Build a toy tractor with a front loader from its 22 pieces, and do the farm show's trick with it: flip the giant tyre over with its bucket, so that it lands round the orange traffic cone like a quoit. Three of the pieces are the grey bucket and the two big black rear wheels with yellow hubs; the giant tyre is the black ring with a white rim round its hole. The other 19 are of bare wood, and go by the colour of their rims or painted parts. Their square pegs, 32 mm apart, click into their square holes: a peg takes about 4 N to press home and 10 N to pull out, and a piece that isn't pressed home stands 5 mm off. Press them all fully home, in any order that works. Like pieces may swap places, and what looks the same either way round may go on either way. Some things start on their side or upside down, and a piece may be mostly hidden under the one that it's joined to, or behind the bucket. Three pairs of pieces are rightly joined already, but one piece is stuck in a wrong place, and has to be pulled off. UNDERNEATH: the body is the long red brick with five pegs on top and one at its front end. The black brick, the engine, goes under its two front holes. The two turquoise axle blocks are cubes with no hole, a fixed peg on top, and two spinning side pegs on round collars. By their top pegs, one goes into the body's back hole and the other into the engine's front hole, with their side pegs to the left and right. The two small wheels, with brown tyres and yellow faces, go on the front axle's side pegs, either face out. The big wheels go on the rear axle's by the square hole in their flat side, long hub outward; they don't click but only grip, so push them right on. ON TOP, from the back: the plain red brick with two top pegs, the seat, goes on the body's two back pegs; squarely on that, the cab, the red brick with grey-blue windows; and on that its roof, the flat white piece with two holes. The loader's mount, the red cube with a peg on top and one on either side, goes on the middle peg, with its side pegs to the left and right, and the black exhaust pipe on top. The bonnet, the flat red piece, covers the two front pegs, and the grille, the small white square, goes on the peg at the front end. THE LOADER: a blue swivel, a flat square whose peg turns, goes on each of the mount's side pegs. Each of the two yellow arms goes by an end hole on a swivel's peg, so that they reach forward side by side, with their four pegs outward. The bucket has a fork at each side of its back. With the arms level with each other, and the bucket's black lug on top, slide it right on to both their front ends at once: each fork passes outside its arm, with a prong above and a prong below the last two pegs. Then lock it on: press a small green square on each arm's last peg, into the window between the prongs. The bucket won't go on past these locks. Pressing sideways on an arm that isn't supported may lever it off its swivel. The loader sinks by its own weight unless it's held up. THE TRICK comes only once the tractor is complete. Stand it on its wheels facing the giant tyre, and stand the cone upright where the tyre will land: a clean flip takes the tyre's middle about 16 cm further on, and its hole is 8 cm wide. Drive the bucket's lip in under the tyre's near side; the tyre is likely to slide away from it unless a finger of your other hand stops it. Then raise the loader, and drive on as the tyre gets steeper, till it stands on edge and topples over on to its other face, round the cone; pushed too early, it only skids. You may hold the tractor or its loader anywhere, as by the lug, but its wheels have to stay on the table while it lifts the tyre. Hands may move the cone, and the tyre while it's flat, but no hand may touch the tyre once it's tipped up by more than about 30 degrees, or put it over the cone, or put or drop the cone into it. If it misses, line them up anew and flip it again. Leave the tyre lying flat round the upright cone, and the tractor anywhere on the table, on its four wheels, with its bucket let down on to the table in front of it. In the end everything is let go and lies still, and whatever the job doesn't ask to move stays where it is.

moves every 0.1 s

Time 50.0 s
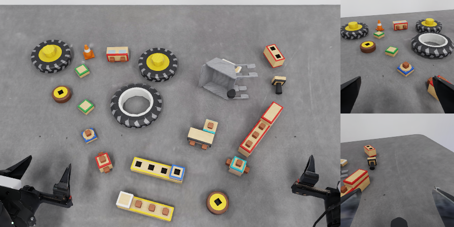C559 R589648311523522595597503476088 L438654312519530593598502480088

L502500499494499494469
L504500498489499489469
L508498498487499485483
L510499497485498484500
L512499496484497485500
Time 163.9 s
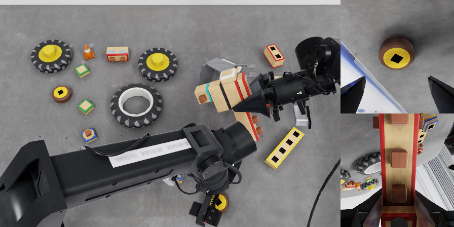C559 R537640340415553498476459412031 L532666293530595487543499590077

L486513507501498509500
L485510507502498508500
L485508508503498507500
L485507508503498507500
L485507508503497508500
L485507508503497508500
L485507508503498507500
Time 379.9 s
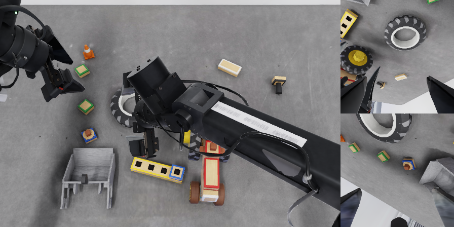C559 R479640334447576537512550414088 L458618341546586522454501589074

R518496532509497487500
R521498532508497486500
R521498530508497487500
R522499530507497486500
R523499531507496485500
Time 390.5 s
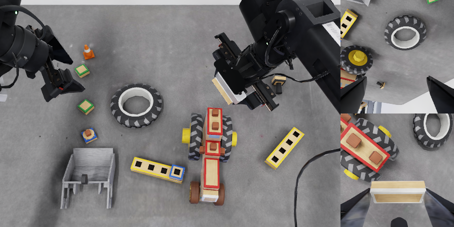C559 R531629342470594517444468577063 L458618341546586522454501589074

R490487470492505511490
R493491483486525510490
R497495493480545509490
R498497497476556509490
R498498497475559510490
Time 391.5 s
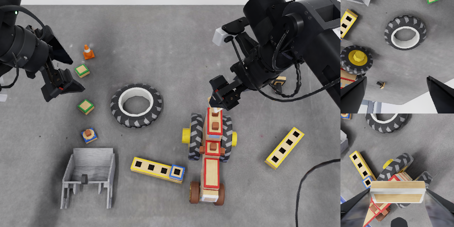C559 R528626335463592511579525556063 L458618341546586522454501589074

R499498500475560509490
R499498500475560509490
R499497501476560509490
R500497500476560509490
R500498501476561508490
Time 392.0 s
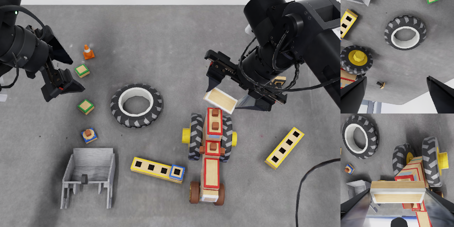C559 R528627335462592510582539458063 L458618341546586522454501589074

R500497501476560508490
R501497501476560508490
R501497501476560508490
R501497500476561508490
R499495491482541508490
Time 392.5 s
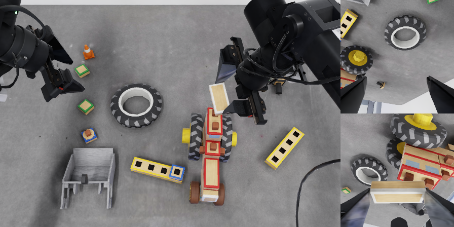C559 R528627334461592510510515402063 L458618341546586522454501589074

R497494483488520508490
R497494486494508506490
R497500489495505505490
R498504490495504505490
R498503490496503505490
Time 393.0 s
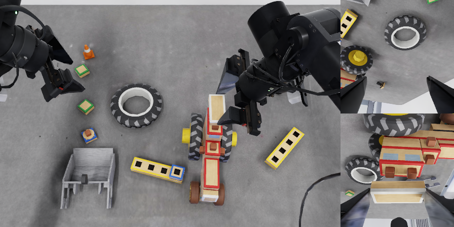C559 R526627328453588504496503400063 L458618341546586522454501589074

R498502492497503504490
R499499496499502503490
R500501498
R501503499
R501505499
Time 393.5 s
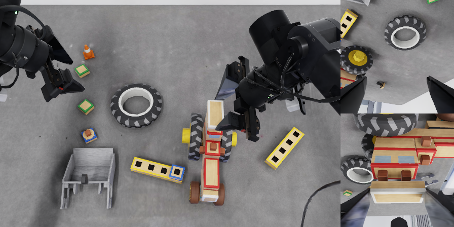C559 R526630327451587503495501400063 L458618341546586522454501589074

R500505500500501500490
hold
hold
R501498499
R501499499
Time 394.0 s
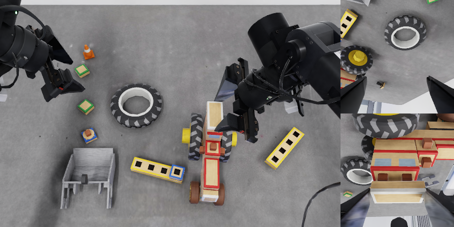C559 R525631327451587503494500400063 L458618341546586522454501589074

hold
hold
hold
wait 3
R502500502497497498490
R503501504495494495490
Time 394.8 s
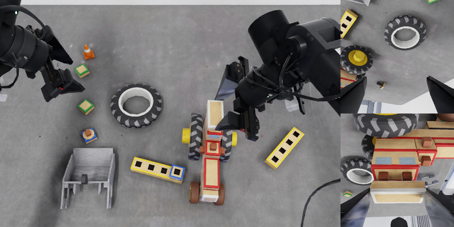C559 R526630328451587502495499400063 L458618341546586522454501589074

R502504502496495496490
R502506499498498498490
R501503499
hold
hold
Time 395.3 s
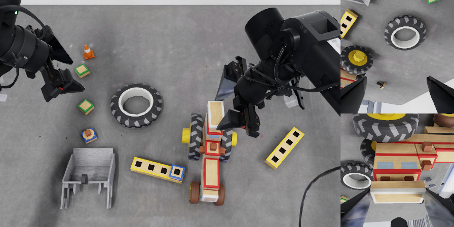C559 R526631328454589498498496400063 L458618341546586522454501589074

hold
R500500500500499499490
hold
R500502500
R499505500
R499506500
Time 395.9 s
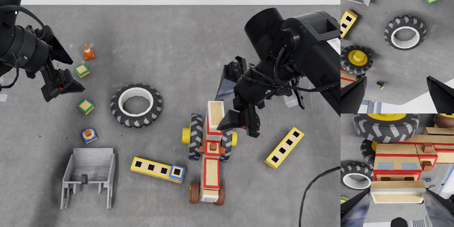C559 R526632328454589498498497400063 L458618341546586522454501589074

R499505500
R499505500
R500504499
R500504499
R499504498
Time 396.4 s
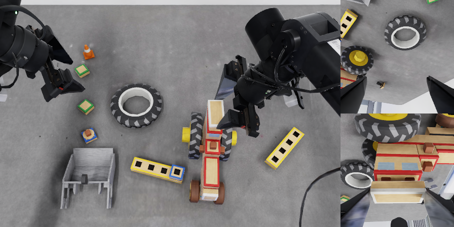C559 R526632329454589499498498400063 L458618341546586522454501589074

R499504498
R499504498
R499503498
R499503498
R499503498
R499503498
R500503498
R500503498
R500503498
R499502498
R499501498
R500501499
R500501500
R499501499
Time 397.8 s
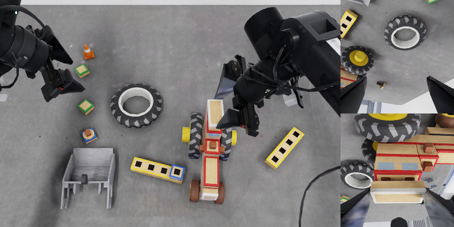C559 R526632329454589499498498400063 L458618341546586522454501589074

R497501498
R498501497
R500501495
R503502496
R503502499
